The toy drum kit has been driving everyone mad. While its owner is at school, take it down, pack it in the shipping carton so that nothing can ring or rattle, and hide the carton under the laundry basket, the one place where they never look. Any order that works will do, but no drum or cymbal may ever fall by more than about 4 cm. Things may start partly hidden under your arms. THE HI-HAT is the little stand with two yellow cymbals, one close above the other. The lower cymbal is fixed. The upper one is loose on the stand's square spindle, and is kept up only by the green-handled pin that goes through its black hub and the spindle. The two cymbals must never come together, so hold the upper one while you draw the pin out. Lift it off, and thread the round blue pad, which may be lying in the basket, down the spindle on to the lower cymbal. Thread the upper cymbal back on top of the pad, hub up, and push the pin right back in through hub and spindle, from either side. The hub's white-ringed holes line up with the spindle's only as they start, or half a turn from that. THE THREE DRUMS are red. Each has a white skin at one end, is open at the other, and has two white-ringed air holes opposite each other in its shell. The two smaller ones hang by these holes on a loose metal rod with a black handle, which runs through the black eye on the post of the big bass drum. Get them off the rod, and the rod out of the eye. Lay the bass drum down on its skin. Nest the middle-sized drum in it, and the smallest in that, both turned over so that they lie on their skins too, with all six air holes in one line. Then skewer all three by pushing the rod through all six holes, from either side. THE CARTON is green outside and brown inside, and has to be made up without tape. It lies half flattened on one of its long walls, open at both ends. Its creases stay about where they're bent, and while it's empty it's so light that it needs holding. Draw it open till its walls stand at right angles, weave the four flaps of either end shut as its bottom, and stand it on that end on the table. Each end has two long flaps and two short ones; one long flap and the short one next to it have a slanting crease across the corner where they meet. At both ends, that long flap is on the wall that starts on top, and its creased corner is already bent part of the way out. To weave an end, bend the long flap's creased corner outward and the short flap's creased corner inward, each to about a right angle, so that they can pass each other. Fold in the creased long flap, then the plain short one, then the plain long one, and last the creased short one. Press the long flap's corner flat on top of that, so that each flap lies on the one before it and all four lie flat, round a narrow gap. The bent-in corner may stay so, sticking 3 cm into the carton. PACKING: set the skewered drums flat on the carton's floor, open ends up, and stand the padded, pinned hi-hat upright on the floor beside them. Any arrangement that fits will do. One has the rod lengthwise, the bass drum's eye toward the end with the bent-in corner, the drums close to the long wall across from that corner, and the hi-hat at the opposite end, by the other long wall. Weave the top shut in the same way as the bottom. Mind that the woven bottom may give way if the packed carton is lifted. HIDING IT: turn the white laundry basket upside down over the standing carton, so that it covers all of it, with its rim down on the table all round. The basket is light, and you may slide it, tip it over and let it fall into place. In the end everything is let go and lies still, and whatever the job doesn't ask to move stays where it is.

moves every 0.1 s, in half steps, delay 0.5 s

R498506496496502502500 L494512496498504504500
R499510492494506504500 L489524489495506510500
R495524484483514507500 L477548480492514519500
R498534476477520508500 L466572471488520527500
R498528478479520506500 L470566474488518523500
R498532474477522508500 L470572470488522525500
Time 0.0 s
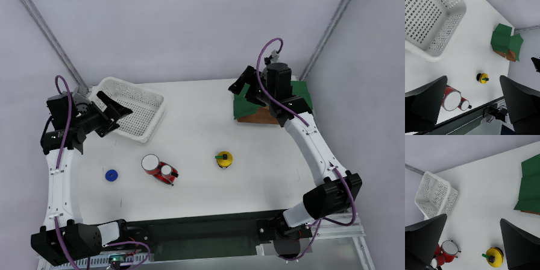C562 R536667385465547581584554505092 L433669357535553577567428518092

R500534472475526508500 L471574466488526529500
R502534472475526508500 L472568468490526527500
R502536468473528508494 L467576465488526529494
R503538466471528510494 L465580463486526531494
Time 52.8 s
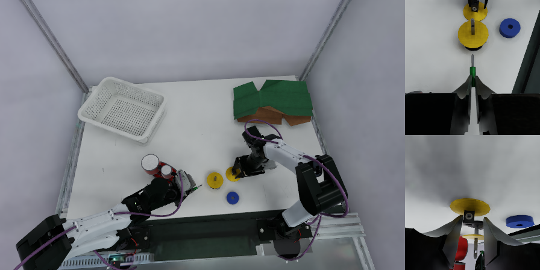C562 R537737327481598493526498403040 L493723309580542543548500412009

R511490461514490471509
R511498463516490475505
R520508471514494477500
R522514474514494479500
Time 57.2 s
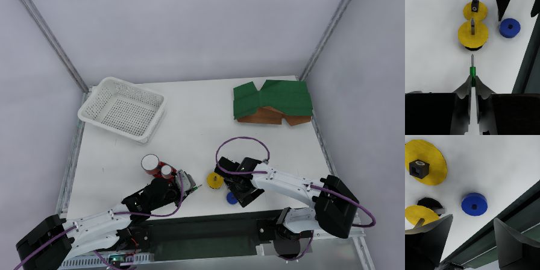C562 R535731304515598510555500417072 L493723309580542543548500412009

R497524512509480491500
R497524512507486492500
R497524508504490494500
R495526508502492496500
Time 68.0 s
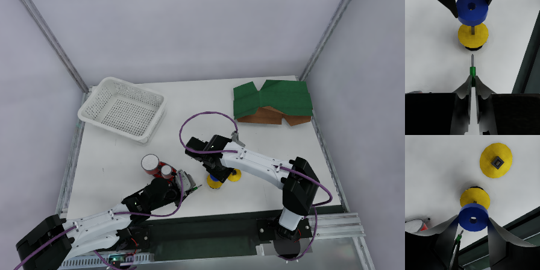C562 R517717322523594525575499433050 L493723309580542543548500412009

R496508498
R496510498500500502490
R498510496
R498510496
R496506498
R496504498
R496502498
R498504496
R498504496
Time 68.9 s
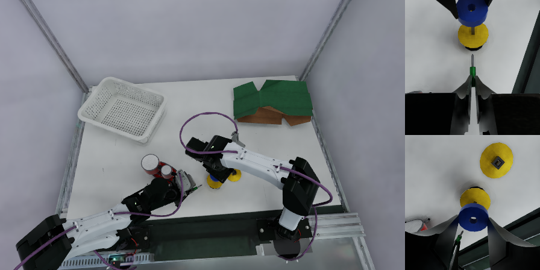C562 R517718322523594526575500433050 L493723309580542543548500412009

R498504496
R498502496
R498502496
R498502498
R498502496
R498502496
R498502496
R498502498
R498502496
R498502496
R498502498
R498502498
R498502498
R498502498
R498502498
R498502498
R498502496
R498502498
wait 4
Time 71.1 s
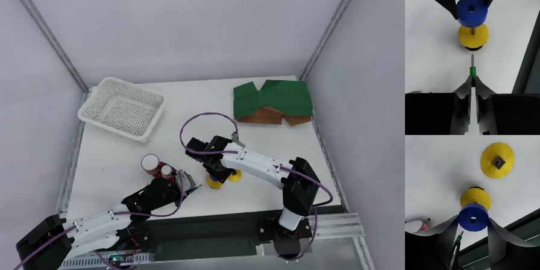C562 R516718322522594526575500433050 L493723309580542543548500412009

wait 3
R500504498
R500506498498500498490
R500510498
R500514500496500496490
R502520500494500494490
R502526498495500492490
R504530498493500489490
R504534498493500487490
R504532498493500489490
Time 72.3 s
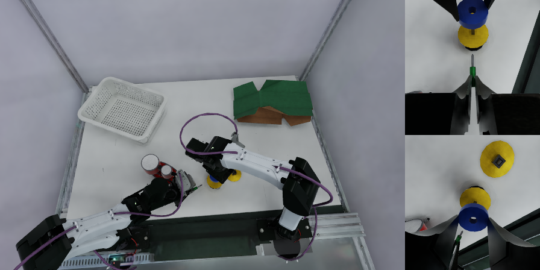C562 R516719322522594525575500434050 L493723309580542543548500412009

R504528500495500490490
R504522500497500492490
R504522500496500494490
R502528500498500496490
R502534500500500498490
R500536502500500500490
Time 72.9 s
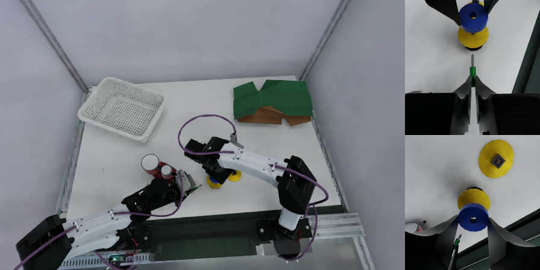C562 R516721322525594523575497434050 L493723309580542543548500412009

R500532502502500502490
R498528504
R498522504502500504490
R498518504504500504490
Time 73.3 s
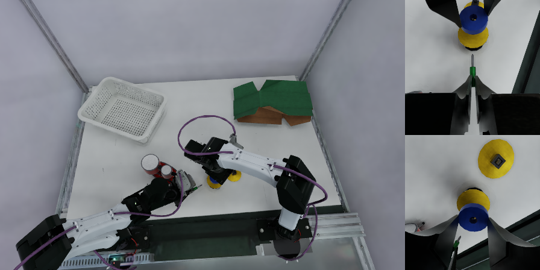C562 R516723321525594523575496434050 L493723309580542543548500412009

R496516504504500506490
R496510506
R496502506
R496496506
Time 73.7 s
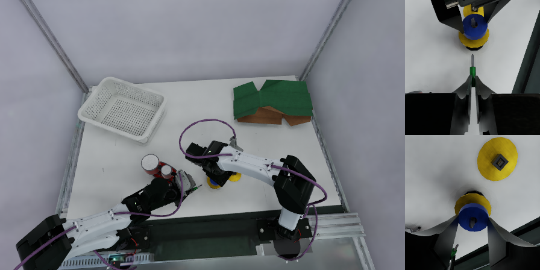C562 R517727321524594523575497434050 L493723309580542543548500412009

R500496504
R502496502
R502496502
hold
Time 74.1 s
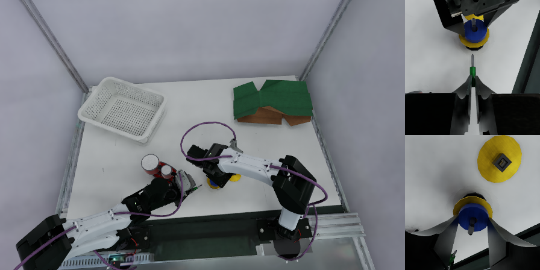C562 R517730321523594524575499434050 L493723309580542543548500412009

hold
hold
hold
hold
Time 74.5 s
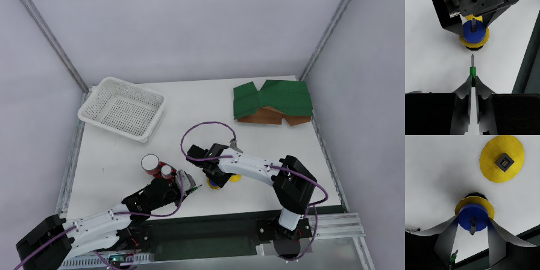C562 R516730321522594525575500433050 L493723309580542543548500412009

R502498502500500500514
R500500502500500500507
R500500500500500500506
hold
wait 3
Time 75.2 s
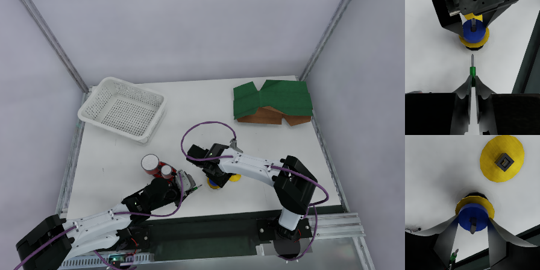C562 R516730321522594525575501433055 L493723309580542543548500412009

R500500500500500498505
R500500500500500498505
hold
hold
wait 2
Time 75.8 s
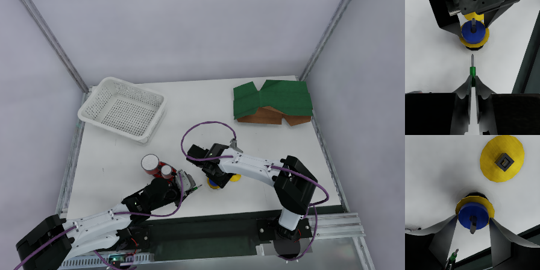C562 R516730321522594525575501433056 L493723309580542543548500412009

R502498502
R502494502
R502470502
R502446502
R510430507498508504500
R519424510498514506500
R541454511493528510500
R553484516489540511500
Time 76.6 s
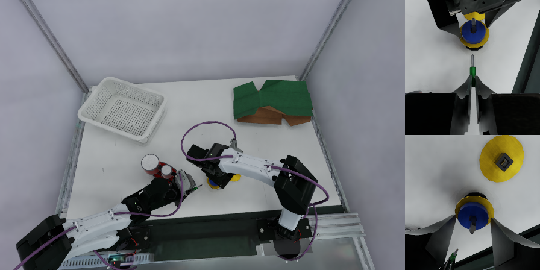C562 R516729321522594525575500433061 L493723309580542543548500412009

R561514519487548515491
R563536515485550515491
R555542514485550517486
R541536519490546521493
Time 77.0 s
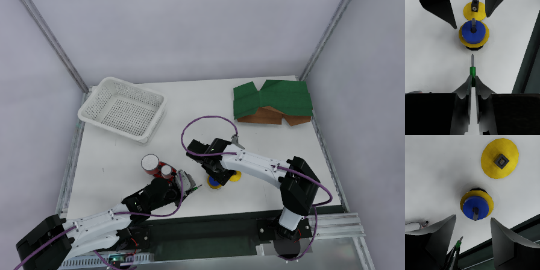C562 R517721322521595524573502432061 L493723309580542543548500412009

R525526518494536520495
R517522515497530518500
R511518513497526518500
R511518513497524516500
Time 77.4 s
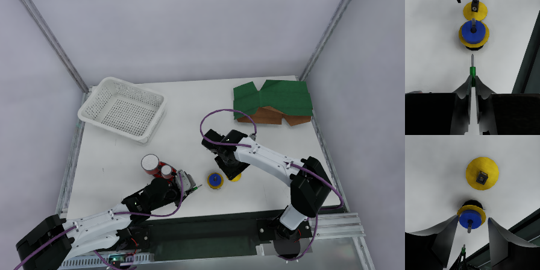C562 R528722326521597514555500417051 L493723309580542543548500412009

R511518511497520512500
R507514509497518512500
R502510506499512510500
R504510504497512508500
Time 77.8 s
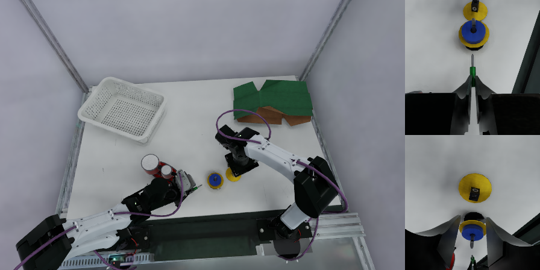C562 R534726328517598507538500408045 L493723309580542543548500412009

R506510506499512508500
R510512507497514508500
R508510505497512508500
R502506502500508506500
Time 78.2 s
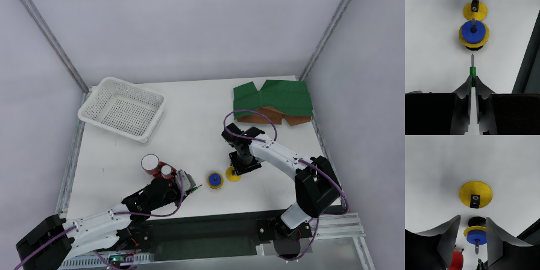C562 R537728330513599503529499404045 L493723309580542543548500412009

R496504500500506506500
R496504500
R498504498
R498504498
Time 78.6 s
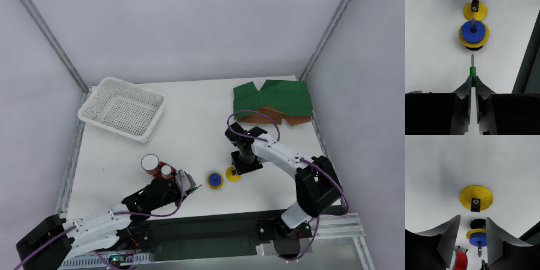C562 R538729330511599502525499403045 L493723309580542543548500412009

R498504498
R498504500
R498504500
R498504500
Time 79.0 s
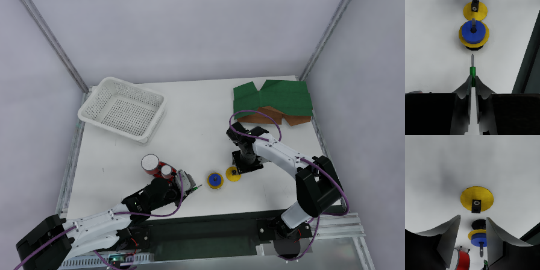C562 R538730331510599501523499403045 L493723309580542543548500412009

R498504500
R498504500
R500504500
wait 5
R500510498500498500500
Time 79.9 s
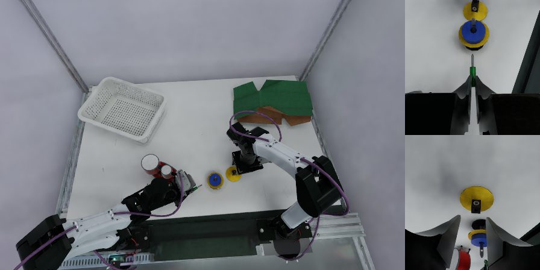C562 R538730331509600501522499402045 L493723309580542543548500412009

R498520496
R498528496
R496528498
R496526500
R494526502500496500500
R494524500
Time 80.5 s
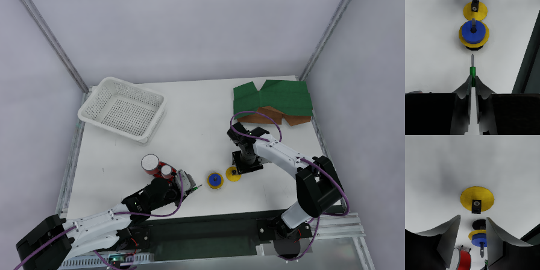C562 R538731330508600501521499402045 L493723309580542543548500412009

R496526500
R496530498
R496528498
R496524498496496496500
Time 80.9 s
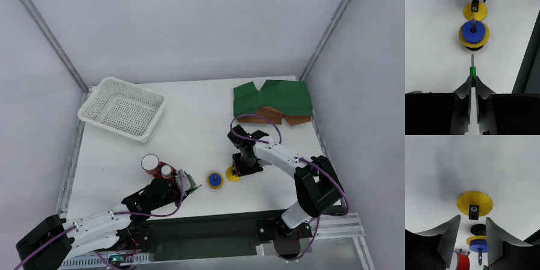C562 R539734330508600502521500402045 L493723309580542543548500412009

R496518498496496496500
R498516496496496496500
R500514496496496496500
R500514496496496496500
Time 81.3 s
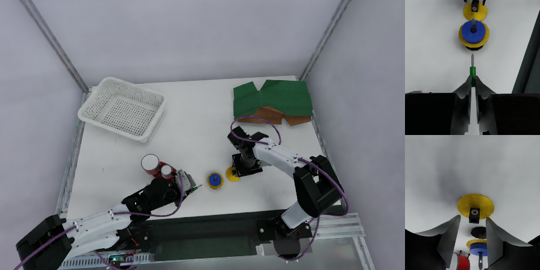C562 R538736330507600503521501402045 L493723309580542543548500412009

R500514494496496496500
R500514494496496496500
R500514494496496496500
R500514496496496496500
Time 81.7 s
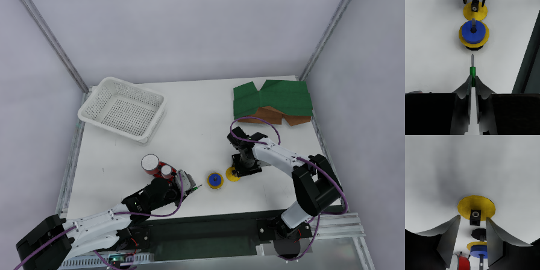C562 R538737331507600503521501402045 L493723309580542543548500412009

R500514496496496496500
R502512496
R502510496
R502510496
R502510496
R502510496
R502510496
R502510496
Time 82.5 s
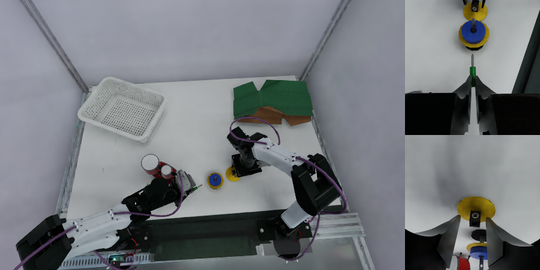C562 R538737331507600503521501402045 L493723309580542543548500412009

R502508496
R502506498
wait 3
R500500500500498498460
R500500500500498498460
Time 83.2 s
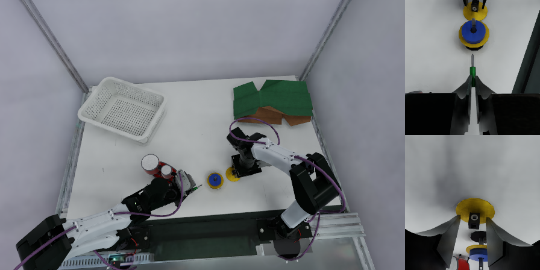C562 R538738330508600502521500402045 L493723309580542543548500412009

R500500500500498500467
R500498500500498500484
R500498500500498500484
R500498500500500500484
hold
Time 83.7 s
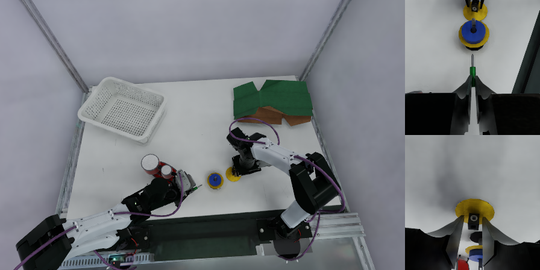C562 R538739330508600501522499402025 L493723309580542543548500412009

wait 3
R500482502
R498466502
R491430509
R483396517
R468372526504496502490
R462366519
R453394486498486498490
R451426462494482496490
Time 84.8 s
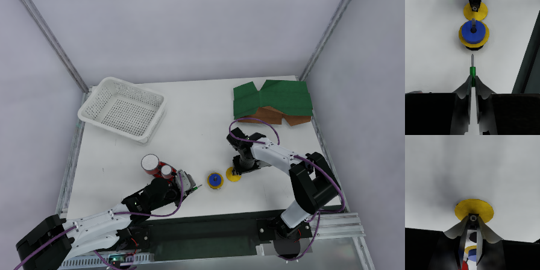C562 R539738330509600500522498402017 L493723309580542543548500412009

R467464455491484491490
R473486456491486491490
R477490466496488496490
R472492470500488498490
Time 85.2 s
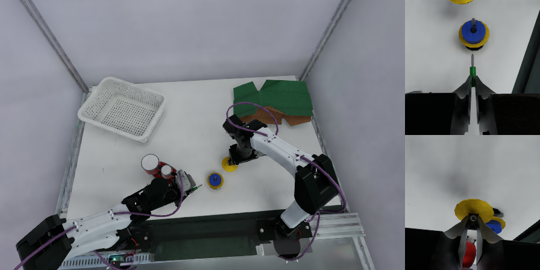C562 R532721336506600505525504403017 L493723309580542543548500412009

R470490472502490500490
R474490478502492500490
R485492489
R486492493502498500490
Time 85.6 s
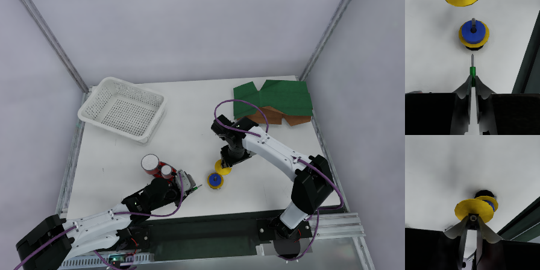C562 R525716329508600502536499407017 L493723309580542543548500412009

R488492493
R485494491502498500490
R485494491502496500490
R485494493
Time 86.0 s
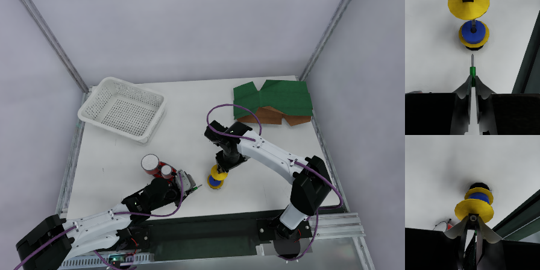C562 R521716324508600503544499410017 L493723309580542543548500412009

R488494497
R492492499
R494492504
R496492506
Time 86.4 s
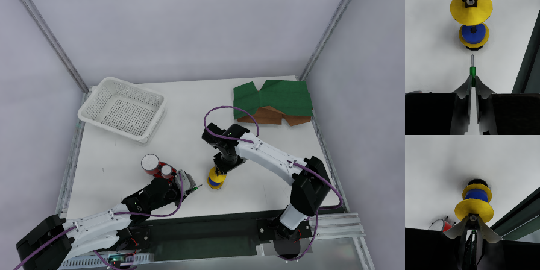C562 R519716322508600503546499411017 L493723309580542543548500412009

R496492506
R496492506
R496492506
R496492506
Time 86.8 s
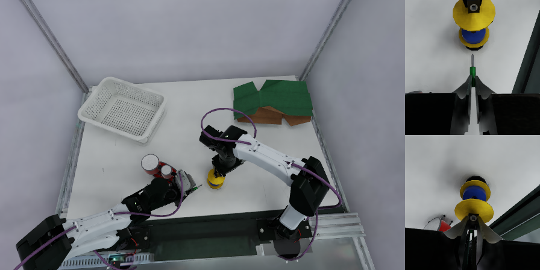C562 R518716321508600503548498412017 L493723309580542543548500412009

R496492506
R496492504
R498494502
hold
R502500498
R504500498
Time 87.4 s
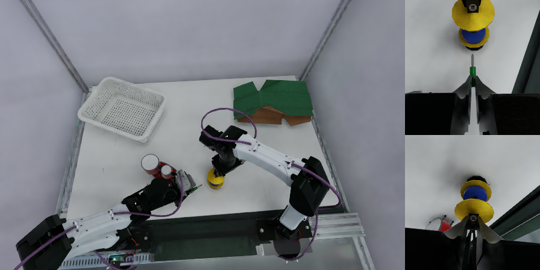C562 R518716321508600503547499412017 L493723309580542543548500412009

R504500498
R504500498
hold
hold
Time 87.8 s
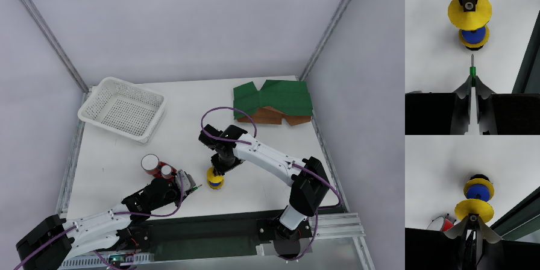C562 R517715322508600504546500411017 L493723309580542543548500412009

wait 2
R504502496498496500490
R504506496
R504508494
R505512492500494500490
R506510494
R506512494
R504508494
R504508496
R504508496
R502508496
R504506496
R504506496
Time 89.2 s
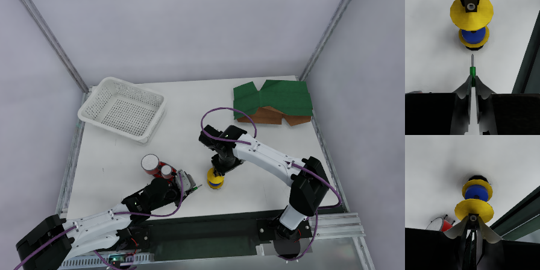C562 R517716322508600504547499412017 L493723309580542543548500412009

R504506496
R504506496
R504506496
R502506496
hold
R498496500
R498494500
R500494500
R500494500
R500494500
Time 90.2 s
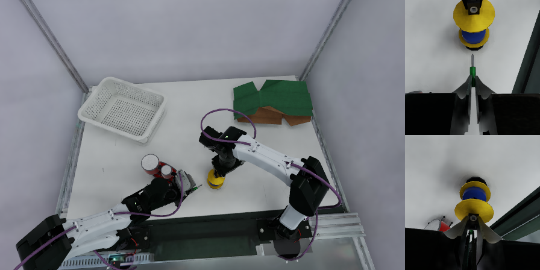C562 R518717321509600503548498412017 L493723309580542543548500412009

R500494500
R500494500
R500494500
R500496500
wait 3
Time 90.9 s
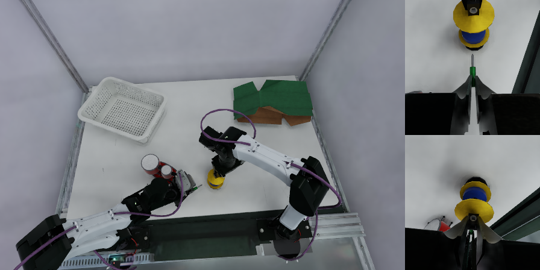C562 R518717321509600503549499413017 L493723309580542543548500412009

hold
R500504500
R500506500
R500510498496502498490
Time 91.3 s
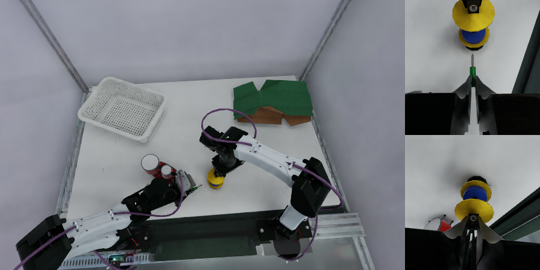C562 R518716321508600504549500413017 L493723309580542543548500412009

R500514498496502496490
R500518498494500494490
R500524498492500493490
R502530498491502491490
R502534498491502489490
R502534498491502489490
R502534496491500489490
R502528498491502491490
R502526498493502491490
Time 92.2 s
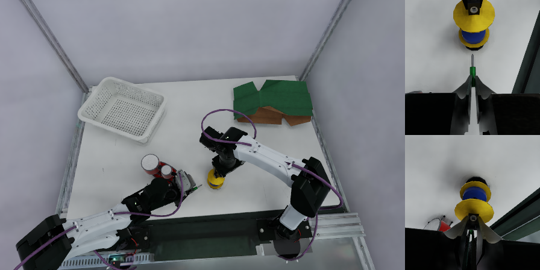C562 R518717321508600504549499413017 L493723309580542543548500412009

R504524496494502494490
R502522496496500496490
R502526498498502500490
R502528498502500502490
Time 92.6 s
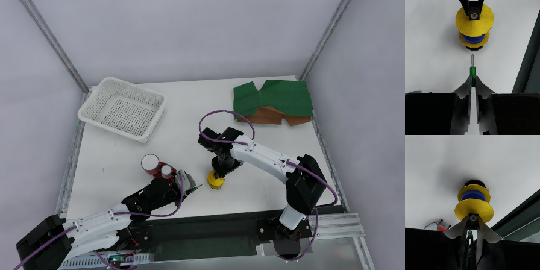C562 R518720321511599501549496413017 L493723309580542543548500412009

R500526498504500504490
R498520500506500506490
R496512502505500508490
R496508504504500506490
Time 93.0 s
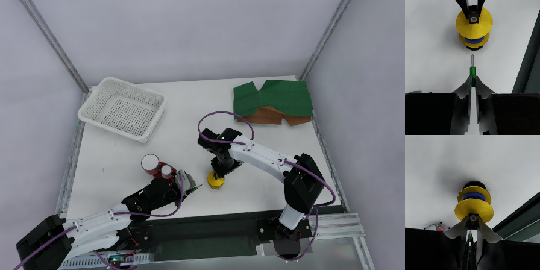C562 R518722321511599501549495413017 L493723309580542543548500412009

R496504504
R496500504
hold
hold
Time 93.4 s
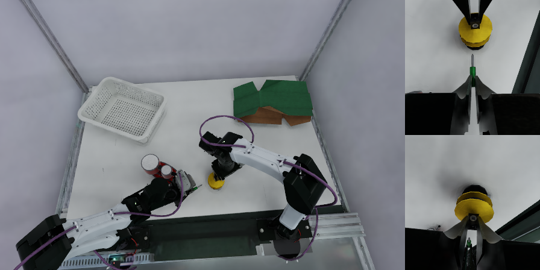C562 R518726321510599503549498413017 L493723309580542543548500412009

L506500500
L512500503
L524502506500496500492
L533500511
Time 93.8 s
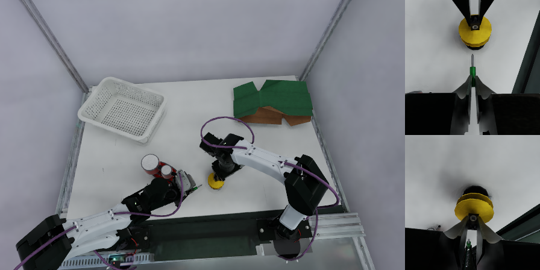C562 R518727321508600504549499413017 L493723309580542543548500412009

L535490511502496496492
L537476517505494492492
L537470519505494490492
L537472517505494490492
L533478515503494492492
L529480514503496492492
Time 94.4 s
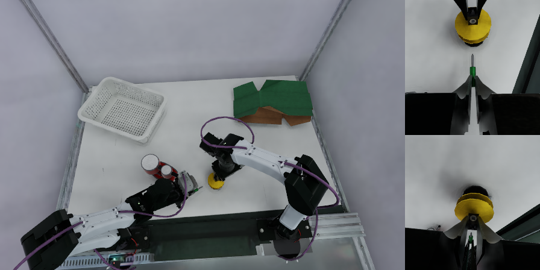C562 R518727321508600504549499413017 L495727308578546542547500412009

L531478516503496492492
L529478516503496492492
L527478514503496492492
L525478512503498492492
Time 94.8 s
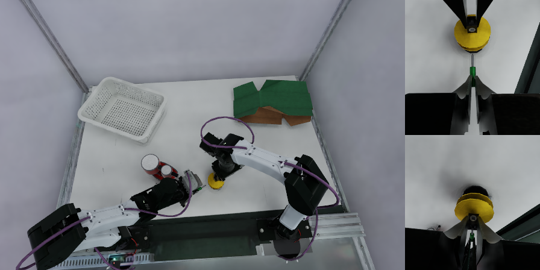C562 R518727321508600504549499413017 L498727309578545544549500413009

L521480508503498492492
L519480508502498494492
L515480507502498494492
L516482505502498494492
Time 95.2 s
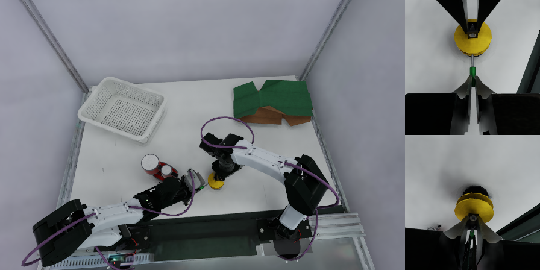C562 R518727321508600504549499413017 L500727311577545544550500413009

L516482505502498494492
L514484505502498494492
L514484505502498494492
L514484505502498494492
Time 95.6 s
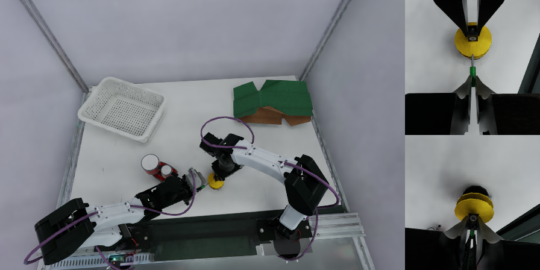C562 R518727321508600504549499413017 L501726311577545545550500413009

L514484505
L514486505
L514486505
L514486505
L514486503
L514486503
L512486503
L512486505
L510486505
L510486505
